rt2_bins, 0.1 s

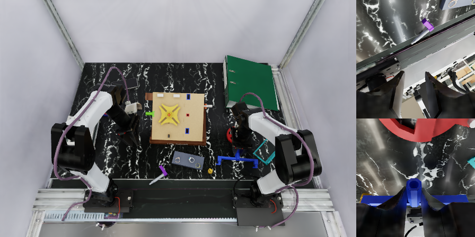R 194 -245 47, -1 0 -100, -9 -100 0, 20. L 197 196 149, -24 -44 -86, -6 -88 47, 32. Camera -178 10 968, 51 1 -86, 0 -100 -1

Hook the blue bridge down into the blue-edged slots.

0 128 128 128 128 128 128 255 128 128 128 128 128 128 156
